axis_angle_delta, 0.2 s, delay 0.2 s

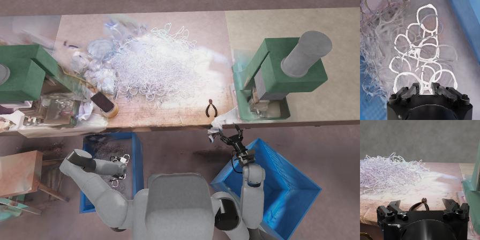R 415 -310 144, 92 29 -25, 29 -96 -2, 88. L 218 451 -380, -2 31 -95, -37 -88 -28, 24. Camera 79 -38 1154, 35 -1 -94, -3 -100 0

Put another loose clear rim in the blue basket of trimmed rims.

left position: -0.2 0.1 -1.0; rotation: -0.95 0.30 -0.01 0.1; gripper: 4.5
